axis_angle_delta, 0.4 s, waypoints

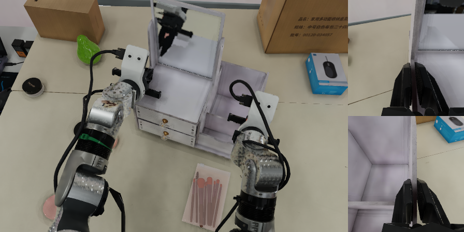R 412 -158 95, 80 -25 -54, -31 -95 -1, 5. L 504 99 131, 86 -26 -44, -30 -95 -2, 5. Camera 64 12 668, 51 3 -86, 6 -100 0

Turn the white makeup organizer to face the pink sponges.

right position: 0.2 -0.1 -0.9; rotation: -0.60 -0.80 -0.02 2.0; gripper: 0.0
left position: 0.1 -0.2 -0.9; rotation: -0.95 -0.32 0.00 1.5; gripper: 0.0
